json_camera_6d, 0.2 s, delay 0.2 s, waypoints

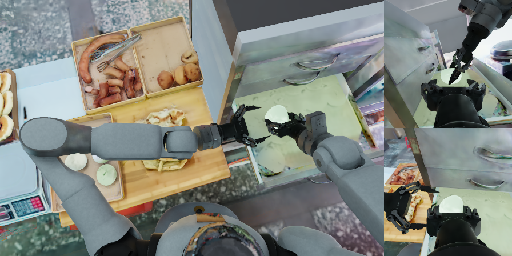R 278 -38 905, -21 -37 91, 95 -31 10, 69. L 241 -21 886, 92 -22 31, 26 96 -9, 95. Camera 1241, 0 -31 -95
{"right": {"position": [0.278, -0.038, 0.905], "rotation": [-0.245, -0.878, -0.411, 0.946, -0.308, 0.096], "gripper": 0.069}, "left": {"position": [0.241, -0.021, 0.886], "rotation": [0.276, -0.168, -0.946, 0.261, 0.961, -0.094], "gripper": 0.095}}

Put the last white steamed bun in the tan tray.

{"right": {"position": [0.278, -0.039, 0.905], "rotation": [-0.254, -0.875, -0.413, 0.942, -0.320, 0.099], "gripper": 0.067}, "left": {"position": [0.266, -0.029, 0.894], "rotation": [0.269, -0.172, -0.948, 0.269, 0.958, -0.097], "gripper": 0.095}}
